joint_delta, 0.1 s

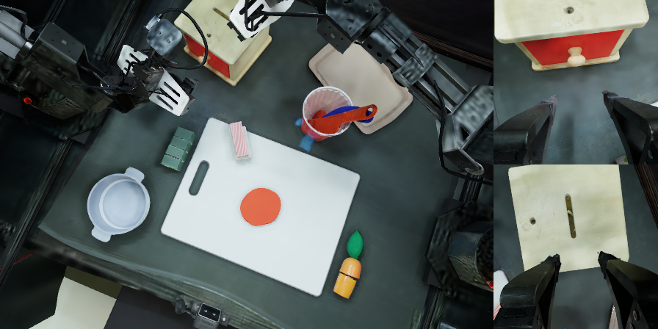R joints -22 43 -48 0 65 0, 237 138 157, 17 45 -88, 93 -36 0, 36. L joints -6 -14 57 55 52 -115, 111 230 85, 63 -20 -75, -32 -95 -2, 49. Camera -100 15 697, 14 4 -99, 37 -93 1

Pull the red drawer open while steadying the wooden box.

R500494503499497503499 L494504494520518470499
